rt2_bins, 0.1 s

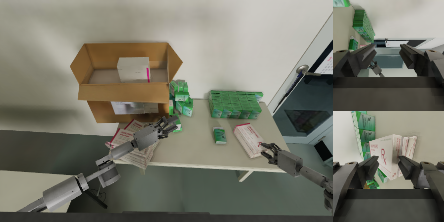R 563 -569 93, 79 21 -58, -56 -16 -82, 45. L 565 -40 336, 55 -84 0, -1 0 100, 53. Base. Camera 105 -1 932, 67 0 -75, 1 -100 0

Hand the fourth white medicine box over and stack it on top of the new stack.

0 122 127 136 129 128 127 97 128 128 128 128 128 128 68 128 128 128
